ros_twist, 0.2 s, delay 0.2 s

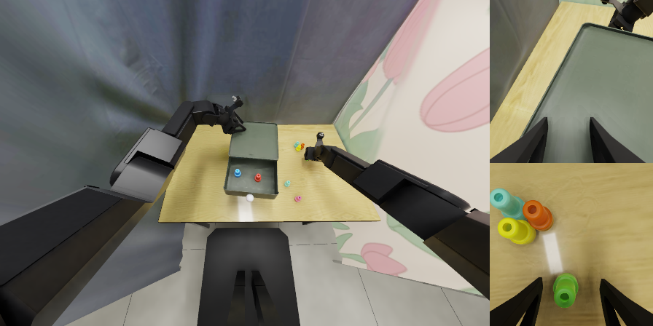R 626 -342 34, 47 -6 -88, -13 -99 0, 55. L 660 35 226, 23 -75 -62, -96 -28 -1, 40. Base. Camera 216 26 672, 49 -1 -87, 0 -100 0

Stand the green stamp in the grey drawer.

right_twist: {linear: {x: -0.005, y: 0.009, z: -0.007}, angular: {x: -0.01, y: 0.01, z: 0.03}}
right_gripper: {position: 0.056}
left_twist: {linear: {x: 0.000, y: 0.000, z: 0.000}, angular: {x: 0.00, y: 0.00, z: 0.00}}
left_gripper: {position: 0.040}
cmd_vel: {linear: {x: 0.000, y: 0.000}, angular: {z: 0.00}}
